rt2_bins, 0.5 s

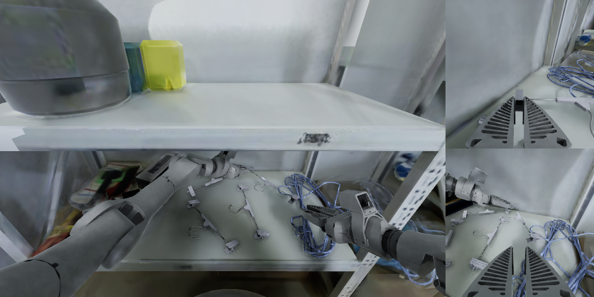R 453 -261 136, 80 29 -52, 34 -94 0, 24. L 756 -95 81, 57 -66 -48, -76 -65 -1, 16. Base. Camera 34 23 617, 87 0 -50, 0 -100 0

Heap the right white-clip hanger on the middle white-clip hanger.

0 128 129 129 128 127 128 199 137 175 130 127 127 167 255 128 128 128
